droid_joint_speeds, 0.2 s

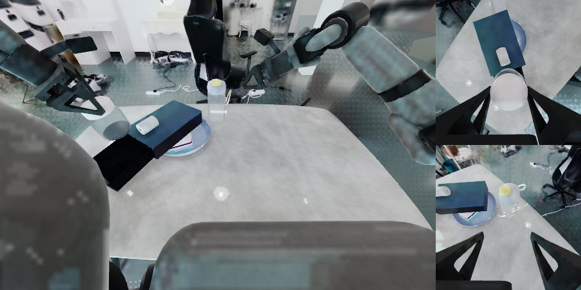R joints -48 41 -20 -115 57 69 -18, 579 -63 227, 46 59 -67, 78 -63 -2, 89. L joints -69 111 -49 -123 50 34 -63, 392 348 254, 32 -35 -88, -79 -61 -4, 66. Torso joints 469. Base. Camera 65 59 447, 70 -1 -72, -1 -100 0

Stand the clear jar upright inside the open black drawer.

[0.00, 0.00, 0.00, 0.00, 0.00, 0.00, 0.00, 0.00, -0.03, 0.55, -0.72, -0.06, -0.04, -0.81, 0.25, 0.39, 0.000, 0.000, 0.000, 0.01]
